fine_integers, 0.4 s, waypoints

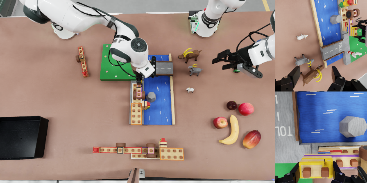R 435 30 107, 0 1 -100, 100 -3 0, 64. L 468 417 332, -19 -44 -88, -21 -85 47, 68. Camera 855 34 1047, -33 -1 -94, 0 100 -2
43490,3010,10696,-22464,-21850,-40,6356,46759,41721,33222,26318,-3487,-1808,6777

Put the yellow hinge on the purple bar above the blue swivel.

43490,3010,10696,-22454,-21787,42,7946,46787,41769,33239,26358,-3444,-1754,6734
